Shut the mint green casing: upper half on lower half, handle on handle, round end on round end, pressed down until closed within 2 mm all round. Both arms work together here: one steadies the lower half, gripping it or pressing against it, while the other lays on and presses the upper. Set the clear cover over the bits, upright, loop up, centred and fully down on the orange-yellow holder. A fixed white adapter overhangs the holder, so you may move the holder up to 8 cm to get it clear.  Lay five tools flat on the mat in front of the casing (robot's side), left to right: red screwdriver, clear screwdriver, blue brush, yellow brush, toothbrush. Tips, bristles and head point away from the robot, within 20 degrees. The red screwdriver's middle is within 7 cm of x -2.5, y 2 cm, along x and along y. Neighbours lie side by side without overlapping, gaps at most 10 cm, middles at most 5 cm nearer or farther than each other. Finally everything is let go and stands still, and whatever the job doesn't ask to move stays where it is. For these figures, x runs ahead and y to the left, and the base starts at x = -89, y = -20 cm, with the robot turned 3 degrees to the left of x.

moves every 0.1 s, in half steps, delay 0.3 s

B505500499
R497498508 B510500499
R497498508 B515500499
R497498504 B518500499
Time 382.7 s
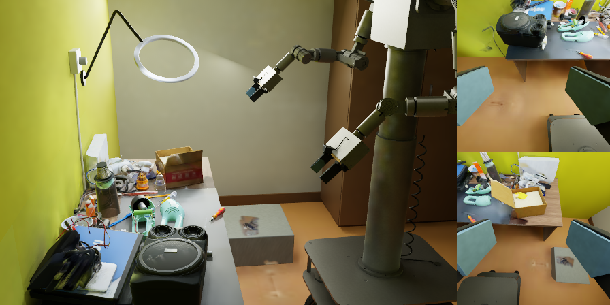C520 R523631794429570489483498598082e634589817 L569644599430571489487502599082e682592612 E500550

R497498504 B519500499
R497498506 B519500499
R497500504 B519499499
B520499499
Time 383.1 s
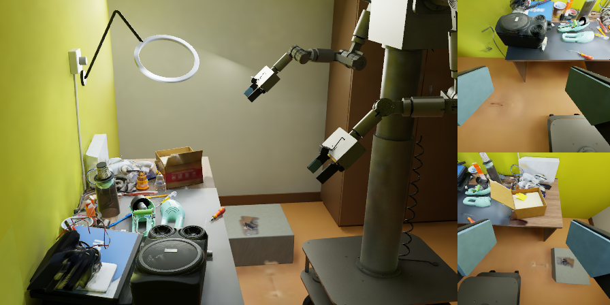C520 R520631794429570489483498599082e631589816 L565644599430571489487502599082e679592611 E500550

B520499499
B520499499
B520499499
B519499499
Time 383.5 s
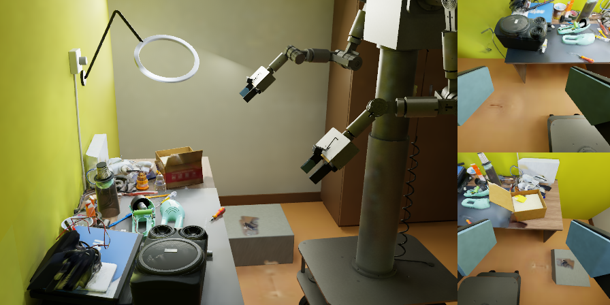C520 R515632793429570489483498599082e626589816 L559644598430571489487502599082e674592611 E500550

B519499499
B519499499
B519499499
B519499499
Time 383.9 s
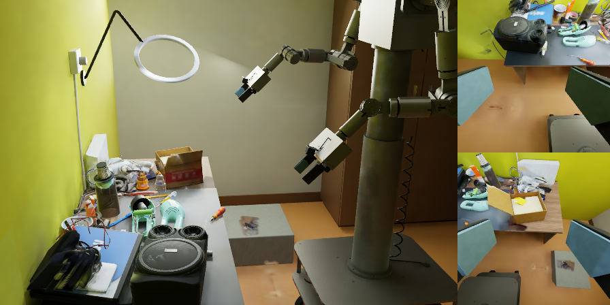C520 R510631793429570490483498599082e621589815 L554644597430571490487502599082e668592610 E500550

B519499499
B519499499
B519499499
B520499499
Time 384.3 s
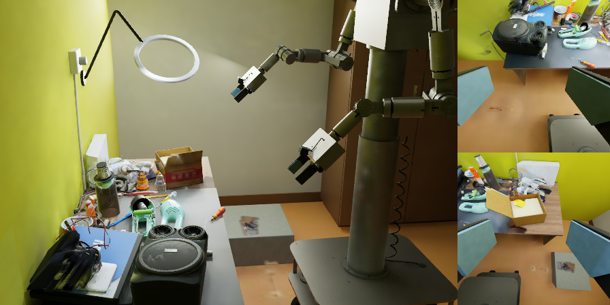C520 R505631792429570490483498599082e617589814 L549644597430571490487502599082e663592609 E500550

B520499499
B520499499
B520499499
B519499499
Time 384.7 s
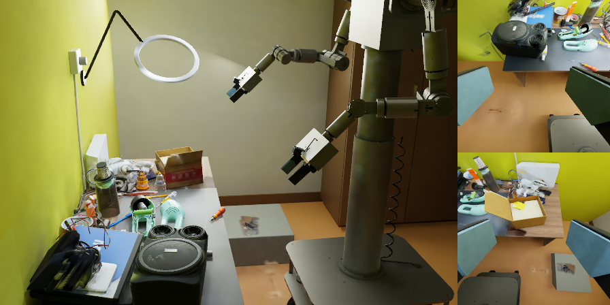C520 R500631792429570490484498599082e612589814 L544644596430571490487502599082e658592608 E500550

B519499499
B519499499
B519499499
B519499499
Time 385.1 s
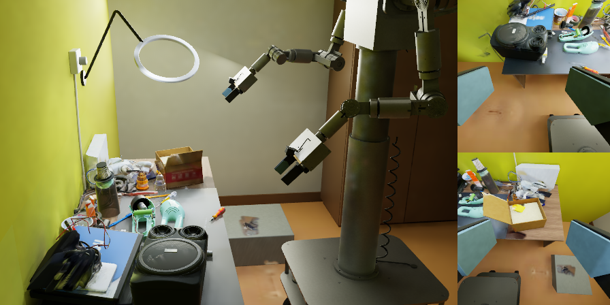C520 R495631791429570490484498599082e607589813 L539644595430571490488502599082e653592607 E500550

B519499499
B519499499
B519499498
B520499499
